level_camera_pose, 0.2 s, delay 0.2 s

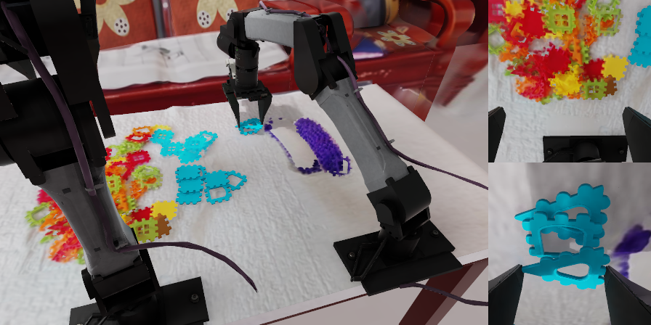R 12 495 753, -2 100 4, 96 1 27, 61. L -283 227 489, -11 89 45, 97 -1 26, 87. Camera 529, 0 65 76, 100 0 0
R503624438498600504596501527061 L429557372489589545597499526087

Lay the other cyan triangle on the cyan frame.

R503624438497600504596502527019
